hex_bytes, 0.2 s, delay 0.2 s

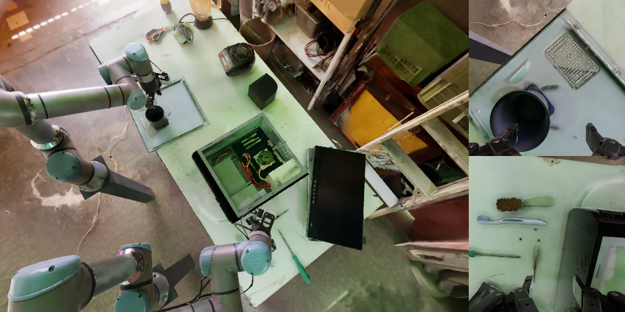R 107 940 -9, 17 95 25, -61 -10 79, 54. L -389 1051 592, -3 99 -16, 21 16 96, 87. Camera 1158, 0 96 28, 100 0 0

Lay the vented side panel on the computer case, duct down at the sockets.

80080080080080080062B80780080880080080074E
